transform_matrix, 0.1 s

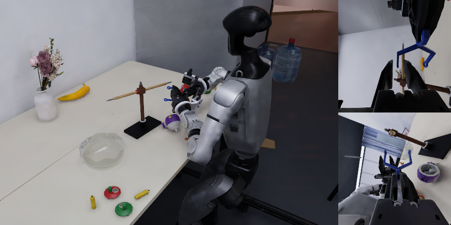R 262 -52 143, 27 96 -1, 30 -9 -95, 7. L 281 -7 178, 78 -55 31, 32 -8 -94, 21. Camera -264 889 718, 46 -72 -52, -84 -54 0
right matrix: 0.916 0.301 0.266 0.262 -0.249 -0.094 0.964 -0.052 0.316 -0.949 -0.011 0.143; gripper: 0.007
left matrix: -0.546 0.317 0.775 0.281 -0.831 -0.083 -0.551 -0.007 -0.110 -0.945 0.309 0.178; gripper: 0.021

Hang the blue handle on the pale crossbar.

right matrix: 0.916 0.300 0.266 0.262 -0.249 -0.094 0.964 -0.052 0.314 -0.949 -0.011 0.143; gripper: 0.000
left matrix: -0.556 0.305 0.774 0.278 -0.826 -0.096 -0.555 -0.010 -0.095 -0.948 0.305 0.177; gripper: 0.020
